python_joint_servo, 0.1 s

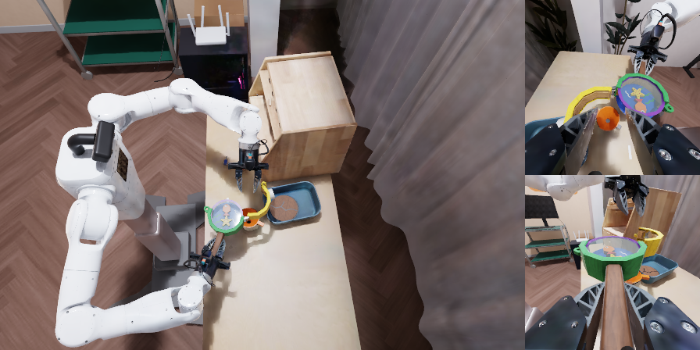R joints -131 -12 108 -105 56 -8 54, 352 -219 201, 31 88 -36, 94 -33 0, 24. L joints 14 -63 -24 -73 -31 38 -74, 472 -49 292, -11 -70 -70, -99 6 10, 41. Camera 472 -586 1431, 5 46 -89, 100 -9 1
right.servo_j([-2.279, -0.215, 1.884, -1.837, 0.979, -0.141, 0.937])
right.gripper.move(0.024)
left.servo_j([0.251, -1.102, -0.420, -1.266, -0.535, 0.666, -1.296])
left.gripper.move(0.041)

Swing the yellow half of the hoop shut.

right.gripper.move(0.000)
left.servo_j([0.104, -1.325, -0.321, -0.963, -0.447, 0.700, -1.330])
left.gripper.move(0.042)
